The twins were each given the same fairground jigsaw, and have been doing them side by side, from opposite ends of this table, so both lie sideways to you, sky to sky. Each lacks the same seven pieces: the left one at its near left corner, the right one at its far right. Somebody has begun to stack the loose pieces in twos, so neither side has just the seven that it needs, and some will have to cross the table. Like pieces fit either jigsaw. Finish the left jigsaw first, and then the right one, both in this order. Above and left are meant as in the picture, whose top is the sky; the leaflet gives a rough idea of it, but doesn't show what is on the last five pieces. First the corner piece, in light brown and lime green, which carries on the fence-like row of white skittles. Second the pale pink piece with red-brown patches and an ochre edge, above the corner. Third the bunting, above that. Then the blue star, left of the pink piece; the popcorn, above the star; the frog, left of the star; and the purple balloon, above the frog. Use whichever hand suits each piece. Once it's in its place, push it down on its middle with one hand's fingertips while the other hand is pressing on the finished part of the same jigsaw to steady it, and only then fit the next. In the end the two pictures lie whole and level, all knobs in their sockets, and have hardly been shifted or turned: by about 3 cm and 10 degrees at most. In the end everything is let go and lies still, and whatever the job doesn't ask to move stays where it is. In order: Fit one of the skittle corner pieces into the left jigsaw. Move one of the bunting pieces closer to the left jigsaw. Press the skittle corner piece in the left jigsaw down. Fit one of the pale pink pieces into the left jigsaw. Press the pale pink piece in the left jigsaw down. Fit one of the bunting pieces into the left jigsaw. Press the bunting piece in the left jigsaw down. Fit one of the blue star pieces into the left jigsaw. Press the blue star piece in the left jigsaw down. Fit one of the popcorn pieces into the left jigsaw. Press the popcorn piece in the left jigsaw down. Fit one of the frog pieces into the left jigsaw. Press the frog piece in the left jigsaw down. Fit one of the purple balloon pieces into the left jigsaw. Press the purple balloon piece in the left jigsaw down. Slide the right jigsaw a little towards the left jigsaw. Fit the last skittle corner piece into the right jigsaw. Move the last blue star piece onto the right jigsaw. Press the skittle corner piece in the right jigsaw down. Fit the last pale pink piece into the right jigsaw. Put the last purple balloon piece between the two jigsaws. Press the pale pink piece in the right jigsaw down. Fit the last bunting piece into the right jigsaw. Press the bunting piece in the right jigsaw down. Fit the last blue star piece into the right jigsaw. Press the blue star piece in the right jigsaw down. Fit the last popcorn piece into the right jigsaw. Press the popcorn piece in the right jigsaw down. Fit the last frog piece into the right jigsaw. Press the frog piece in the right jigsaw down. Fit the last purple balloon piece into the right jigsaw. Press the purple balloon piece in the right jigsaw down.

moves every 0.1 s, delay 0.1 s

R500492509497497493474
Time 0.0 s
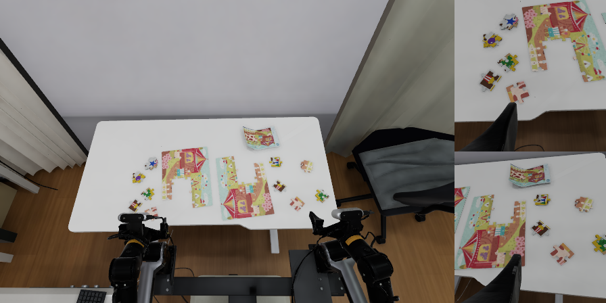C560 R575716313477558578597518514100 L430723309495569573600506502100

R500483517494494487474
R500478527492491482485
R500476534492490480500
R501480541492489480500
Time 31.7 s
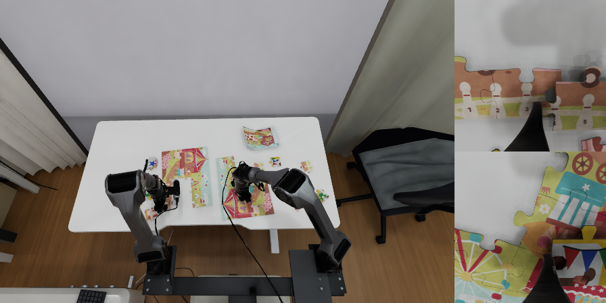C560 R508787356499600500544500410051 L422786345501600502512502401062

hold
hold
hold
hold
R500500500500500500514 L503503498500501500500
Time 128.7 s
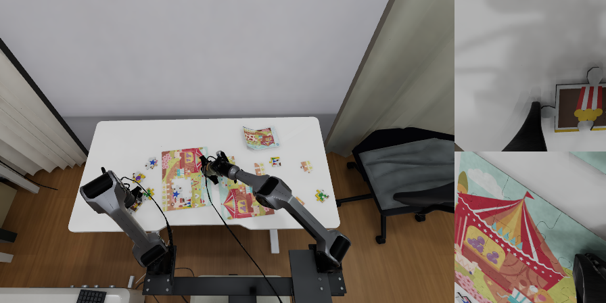C560 R464787385463587532548547426000 L389788343498600499553502585063

R502512497
R502511497
R501511497 L500501498
R501511497 L500501498
R502512497
R501512497
R501511497
R502511497
R501511497
R502512497
R502512497 L500493500
R501511497 L499485500
R501511497 L512481506500496500500
R502512497 L525478512501491500500
R502512497 L532479515501488500500
R502512497 L537483516500488500500
R501511497 L539485517500488500500
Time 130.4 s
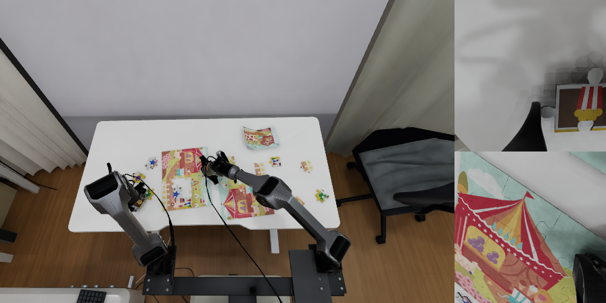C560 R464787385463587532548547426000 L395784346499600500544501590063

R501511497 L537486516500489500500
R502512497 L538488517500488500500
R502512497 L539489517500488500500
R502512497 L538490517501489501500
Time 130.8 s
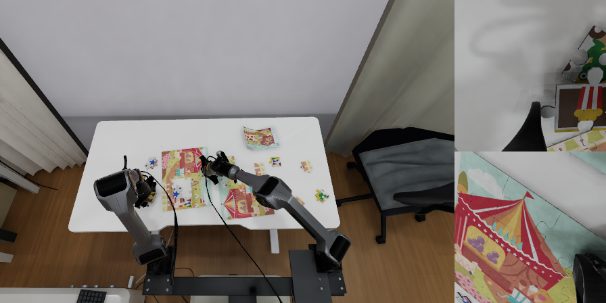C560 R464787385463587532548547426000 L408783351499600498531502595063

R501511497 L538490518501488501500
R501511497 L538490520502488501500
R501512497 L537491520502488501500
R502512497 L538494518501488500500
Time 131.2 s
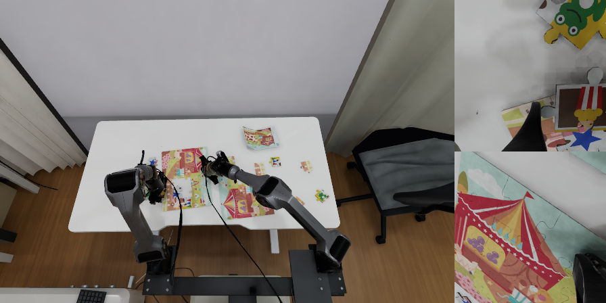C560 R464787385463587532548547426000 L421782356499600499516502599063

R502511497 L540496516500487500500
R501511497 L539497513500488500500
R501511497 L536499510500488500500
R502512497 L530500507500490500500
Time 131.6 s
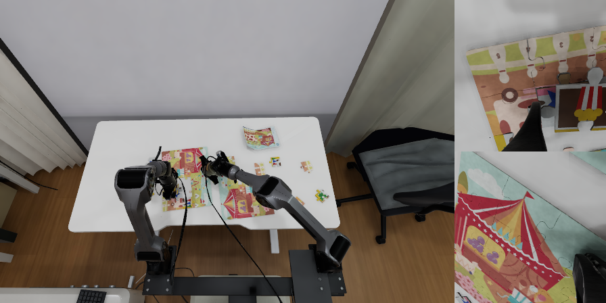C560 R464787385463587532548547426000 L433782361500600499501501600063

R501511497 L525500505500492501500
R501511497 L521499505500494501500
R502512497 L518498506500495501500
R502512497 L515497505501497500500
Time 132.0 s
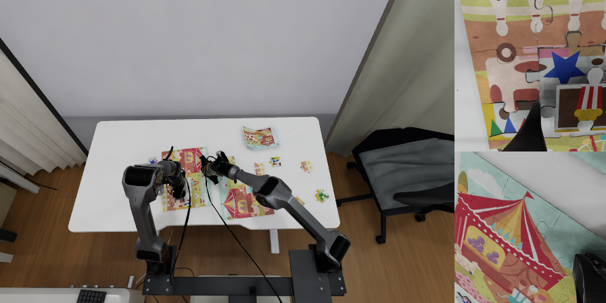C560 R464787385463587532548547426000 L442784362500600498490502599063

R502512497 L510496504501498500500
R501512497 L508497502
R501511497 L507499501501502501500
R502512497 L507500499501503501500
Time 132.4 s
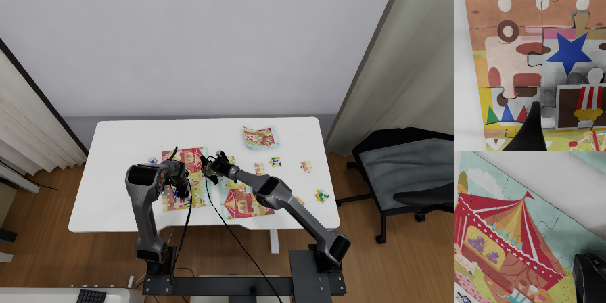C560 R464787385463587532548547426000 L444785361500600498487502599063

R502511497 L506501498501504501500
R501512497 L505500498501504500500
R501511497 L503498499500503500500
R502512497 L502496500
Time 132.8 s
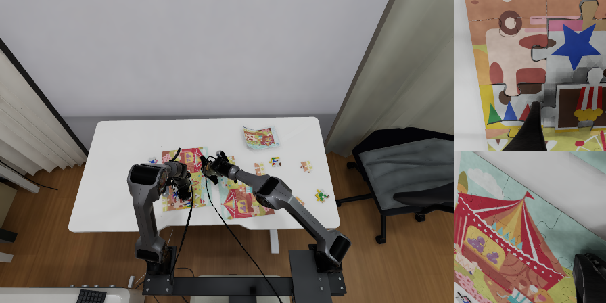C560 R464787385463587532548547426000 L446786361499600499488501599063

R502511497 L502496500
R501511497 L501496501
R501512497 L501496501
R502511497 L501496500
R502511497 L501496501
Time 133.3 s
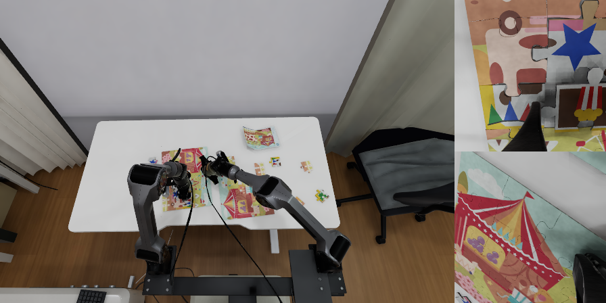C560 R464787385463587532548547426000 L446786361499600498489502599063

R501511497 L501496502
R501512497 L501497503
R502512497 L501497503
R501511497 L500498502
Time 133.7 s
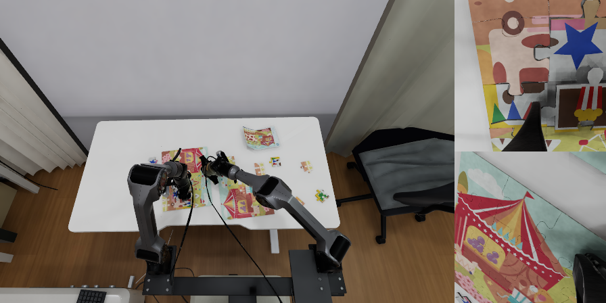C560 R464787385463587532548547426000 L446786361499600498490502599063

R501511497 L500499502
R502512497
R502512497
R501511497
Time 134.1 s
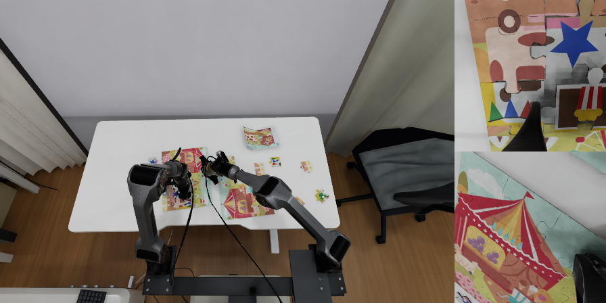C560 R464787385463587532548547426000 L446785361499600498490502600064

R502512497
R502512497 L500503498
R501511497 L501505497
R501511497 L502507495
R502512497 L503509494
R502512497 L502509494
R502512497 L500508494
R501511497 L499506494
R501511497 L499506494
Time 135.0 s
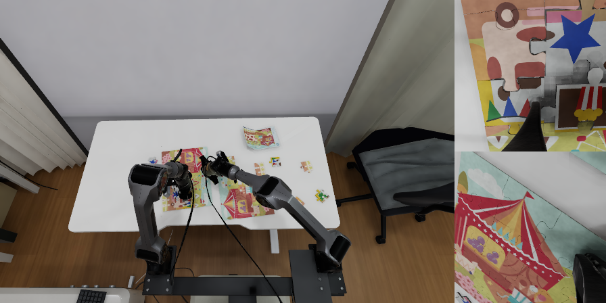C560 R464787385463587532548547426000 L447786361500600500491500600064

R501511497 L499506495
R501511497 L499505495
R502512497 L499504495
R502511497 L500503497
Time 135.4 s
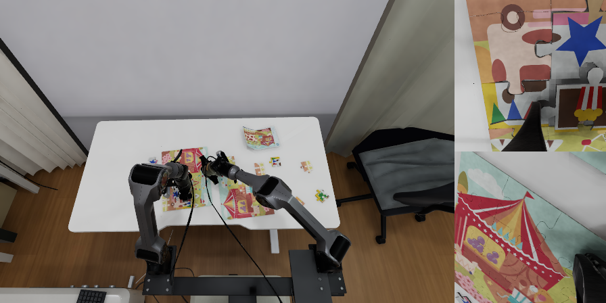C560 R464787385463587532548547426000 L447787360499600498490502600064

R501511497
R501511497
R502511497
R502511497
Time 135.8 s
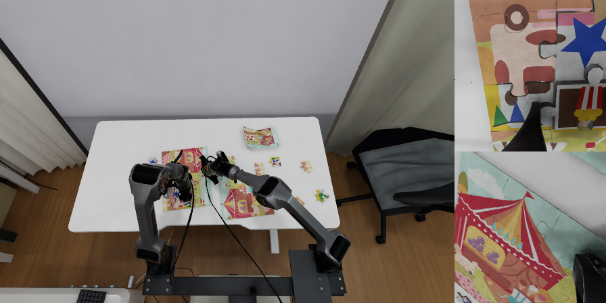C560 R464787385463587532548547426000 L447788360499600498490501600064

R501511497
R501511497
R502512497
R502511497
R501511497
R501511497
R502512497
R501512497 L498495503
R501511497 L495490505
R501511497 L495491505
R502511497 L497492505
R502512497 L499496504
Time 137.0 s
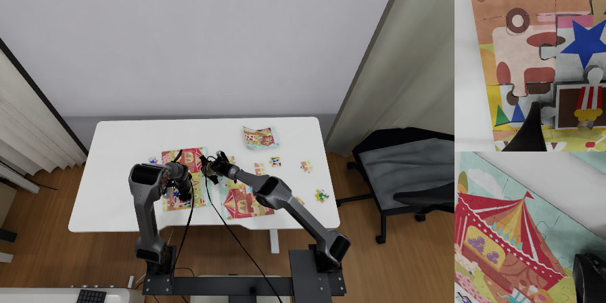C560 R464787385463587532548547426000 L446787359499600497491503600064

R502512497 L501499502
R501511497 L502501501
R501511497 L502503500
R502511497 L501502499
R502511497 L501502499
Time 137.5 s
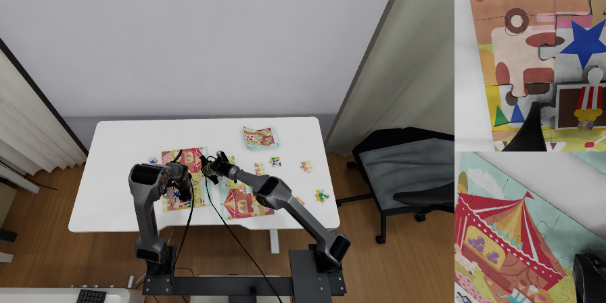C560 R464787385463587532548547426000 L447787359499600498491502600064

R502512497
R501512497
R501511497
R502512497
R502511497
R502512497
R501512497
R501511497
R501511497
R502512497
R502511497
R501511497
R502512497
R502511497
R501511497
R502512497
R502511497
R502512497 L500500500500500500514
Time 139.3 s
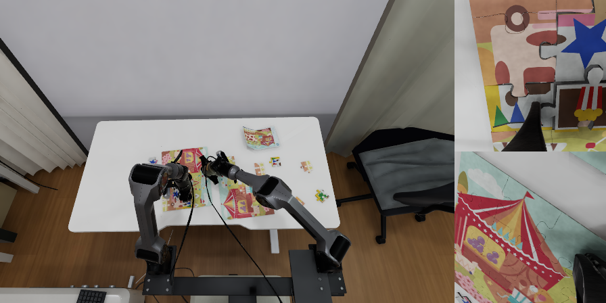C560 R464787385463587532548547426000 L447788359499600498490501600064

R501511497 L500500500500500500507
R502511497
R502511497
R501512497
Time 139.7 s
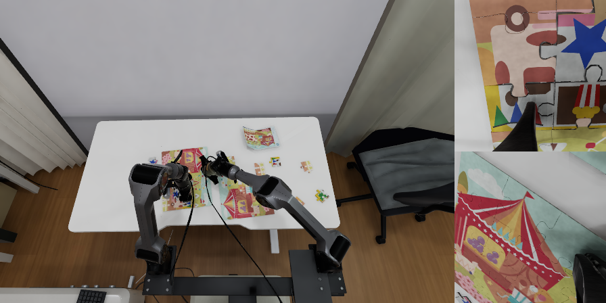C560 R464787385463587532548547426000 L447788359499600498490501600071

R502512497
R502511497
R501511497 L500494500
R502512497 L500488500
R502511497 L496488501
R502512497 L493490502
R502512497 L494494502500500500460
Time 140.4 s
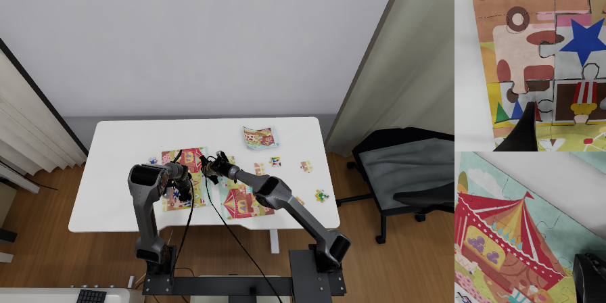C560 R464787385463587532548547426000 L447786359499600498491502600071

R501511497 L496496503500500500460
R501511497 L498497503500500500460
R502512497 L499499504500500500463
R502512497 L499503504500500500476
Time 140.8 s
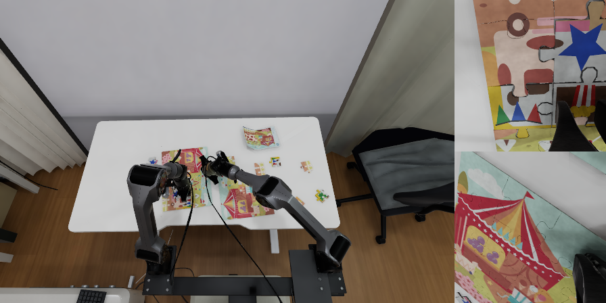C560 R464787385463587532548547426000 L446786359499600498491502600006

R502512497 L499507505501500500494
R502512497 L499508504
R502512497 L499506503
R501511497 L498505499500500500500
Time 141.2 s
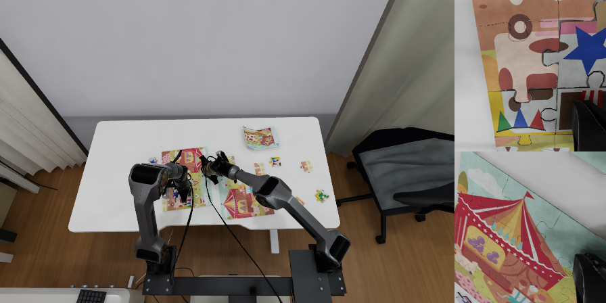C560 R464787385463587532548547426000 L446788359499600497491503600000

R501512497 L497506496499499500500
R506520494498501498500 L496508493498499500500
R509526491496500496500 L496510492497499500500
R511530489495500495500 L497511491497500500500
R510528490496500495500 L497511492497500500500
R510528491496500495500 L497511493
R510528491496500495500 L497511493
R510528490496501495500 L497511493
R511529490495501495500 L497510493
R508525491496501496500 L497511493
R507521493497500497500 L497511493
R506520493497501498500 L497510493
R505518494498501498500 L497511493
R503514496499500499500 L497511493
R501511497 L497510493
R500509498500500500500 L497510493
R501510497 L497511493
R502512497 L497511493
R501511497 L497511493
R500510498 L497510493
R501510498 L497510493
R501510497 L497511493
R501511497 L497511493
R501511497 L497511493
R501511497 L497510493
R501511497 L497511493
R500510498 L497511493
R500510498 L497510493
R501510497 L497510493
R502511497 L497511493
R501511497 L498502498500499500500
R501510498 L499494504502499500500
R501510497 L499488503
R501511497 L498482501
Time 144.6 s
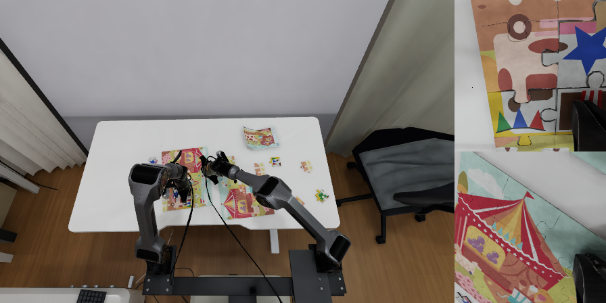C560 R464787385463587532548547426000 L446788359499600498491502600000

R501510497 L498484501
R501510498 L498488501
R501510498 L498493501
R500510498 L499495501
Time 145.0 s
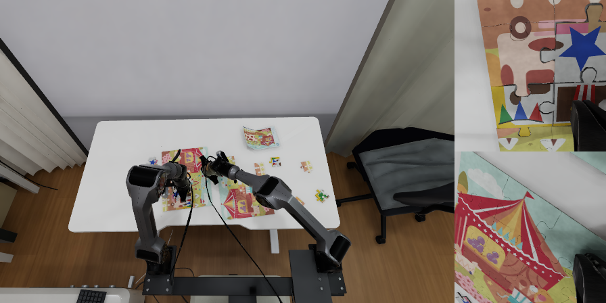C560 R464787385463587532548547426000 L445785359498600498491502600000

R501510497 L499495502
R501511497 L499495502
R501511497 L499496502
R501510498 L499497502
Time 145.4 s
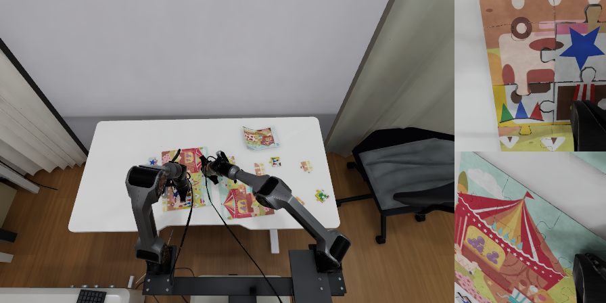C560 R464787385463587532548547426000 L445784359498600498491502600000

R501511497 L500498502
R501511497
R501511497
R501511497
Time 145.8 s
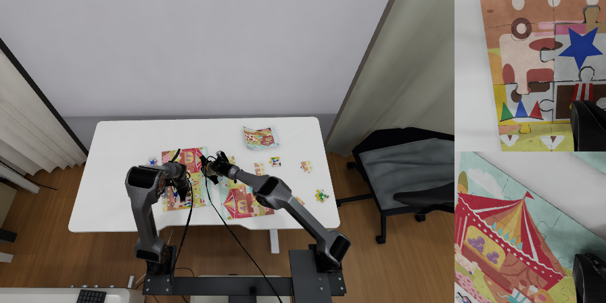C560 R464787385463587532548547426000 L445784359498600498491502600000

R501511497
R501511497
R501511497
R501511497 L488495500500508500540
R501510497 L476490500500516500540
R501510497 L466490500500522500540
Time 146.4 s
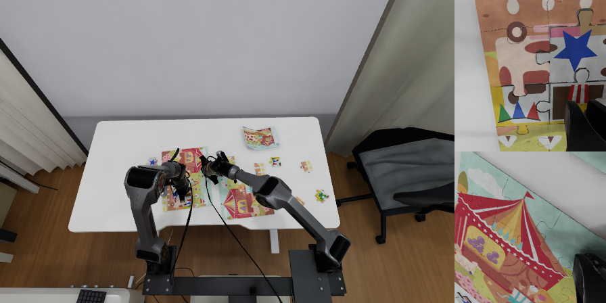C560 R464787385463587532548547426000 L442782360499600499497501600030

R500510498 L462492497499524500538
R500510498 L460496495499525501524
R501510497 L460498494499525501509
R502512497 L460500495499525501500
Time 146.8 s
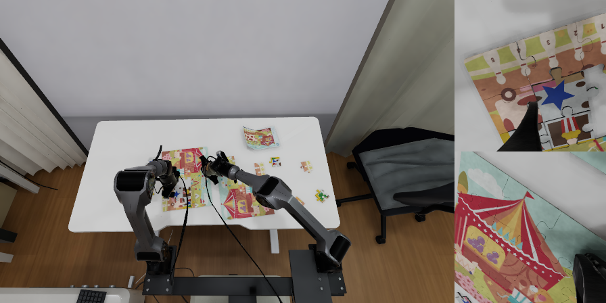C560 R464787385463587532548547426000 L431779361498600500519500598068

R501511497 L460501495498525501500
R501510497 L461503496498525501500
R501511497 L461503498499525500500
R501511497 L462506500500525500500
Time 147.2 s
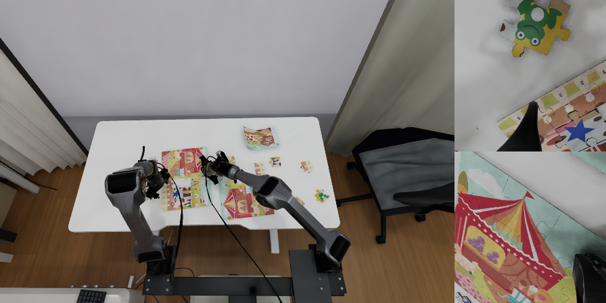C560 R464787385463587532548547426000 L416779360497600500548501588068

R501510498 L466509499499523500500
R501511497 L476509498499518500500
R501511497 L481510499499515500500
R501511497 L484510499499513500500
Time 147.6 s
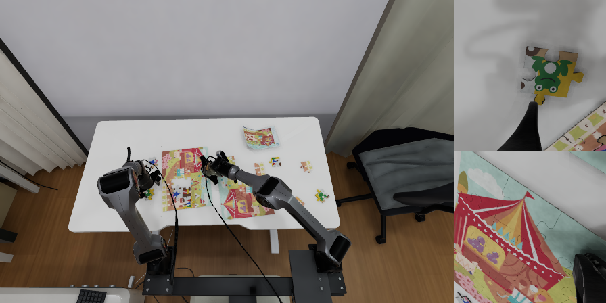C560 R464787385463587532548547426000 L407780359498600500566501575068

R501511497 L485510499499512500500
R501510497 L487510499499510500500
R501510498 L490509500500508500500
R501510497 L496510500500505500500
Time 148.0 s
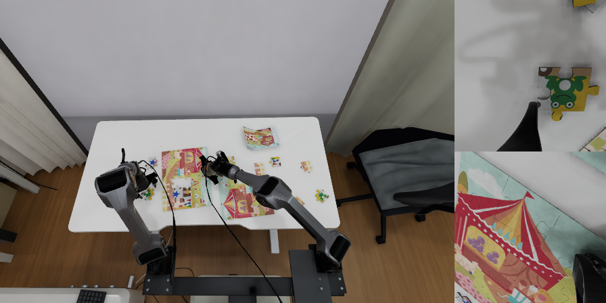C560 R464787385463587532548547426000 L402782358498600500574502567068

R501510497 L500511500
R501510497 L502512500
R500510498 L503513500
R500510498 L503511499
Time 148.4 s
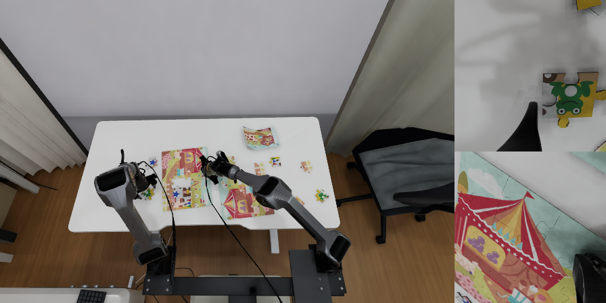C560 R464787385463587532548547426000 L402784359498600500575502566068

R501511497 L503509498
R502512497 L503507497
R502512497 L503507497
R501511497 L503507497
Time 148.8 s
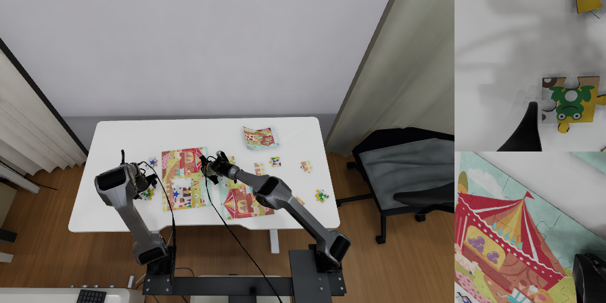C560 R464787385463587532548547426000 L402785359498600500575501566068

R501511497 L503506497
R501511497 L502505497
R502512497 L502503498
R502511497
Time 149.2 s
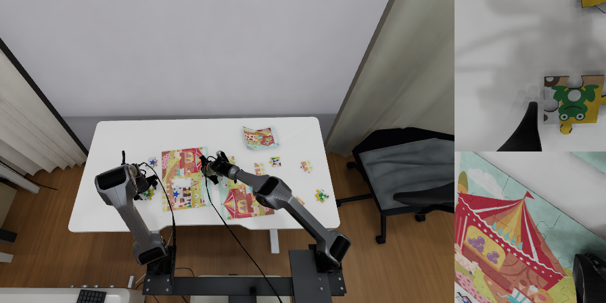C560 R464787385463587532548547426000 L402786358498600500575502566068

R501511497
R501511497
R501511497
R502512497
R502511497
R501511497 L500503501
R501511497 L500505503
R501511497 L499507504
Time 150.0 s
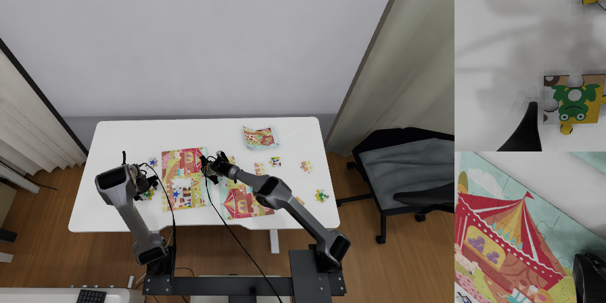C560 R464787385463587532548547426000 L403787358498600499576502566068

R502512497 L499505505
R502511497 L499503503
R502511497 L499502502501499500500
R501511497 L499502501
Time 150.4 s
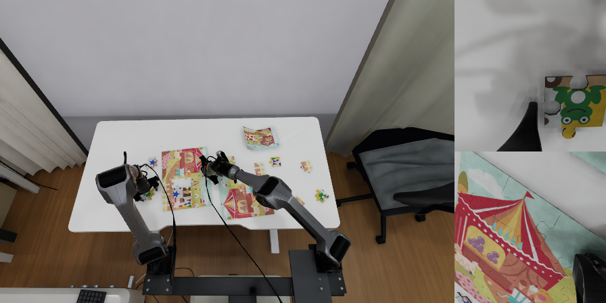C560 R464787385463587532548547426000 L403788357499600499576502565068

R501511497 L499502502
R501511497 L499502502500500500495
R501511497 L499502501500500500495
R501511497 L499502501500500500495
R501511497 L499502500500500500495
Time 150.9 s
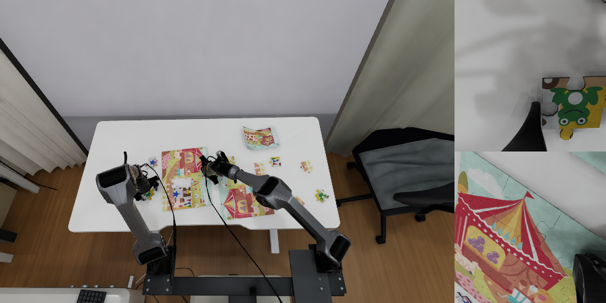C560 R464787385463587532548547426000 L403788358499600499576502565063

R502511497 L499501500500500500495
R502512497 L499501500500500500495
R501512497 L499501500500500500495
R501511497 L499501500500500500495
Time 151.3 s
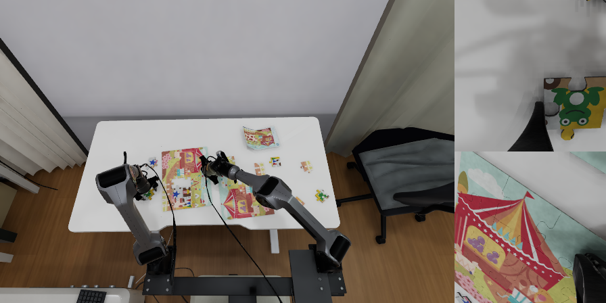C560 R464787385463587532548547426000 L403788358499600499575502566058

R501511497 L500501500500500500495
R502512497 L500501500500500500508
R502512497
R501511497
